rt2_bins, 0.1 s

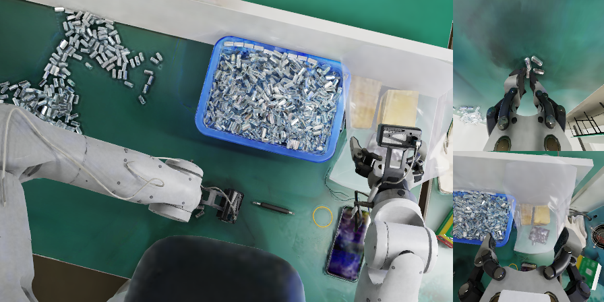R 464 -247 213, 83 11 -54, 13 -99 0, 121. L 274 110 12, 1 0 -100, -100 5 -1, 6. Camera 183 -5 1266, 18 4 -98, 24 -97 0

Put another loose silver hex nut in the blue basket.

0 128 128 128 128 128 128 0 128 128 128 128 128 128 255
